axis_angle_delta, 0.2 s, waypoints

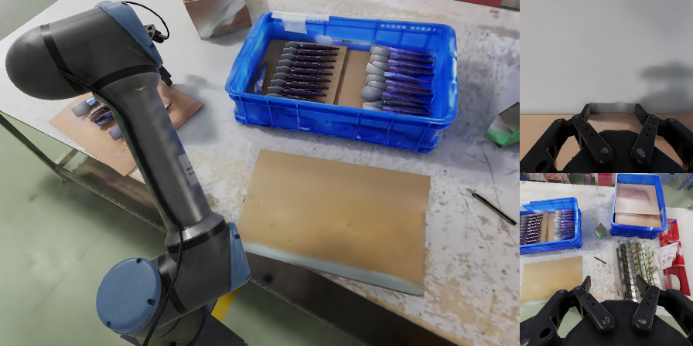R 370 -369 427, 48 -1 -88, -1 -100 1, 88. L 669 771 4, 25 -5 -97, -22 -97 0, 88. Camera -5 1 766, 47 30 -83, 40 -91 -10

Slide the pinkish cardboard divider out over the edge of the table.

left position: -0.6 0.1 0.0
